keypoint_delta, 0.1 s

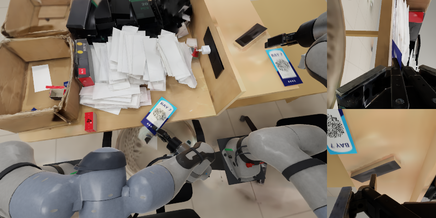R 449 457 431, -6 87 48, -99 2 -15, 88. L -8 837 193, -73 15 67, -11 -99 9, 2. Camera 852, 4 94 34, 100 -5 0

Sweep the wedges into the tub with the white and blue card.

L500500500502503502501494503
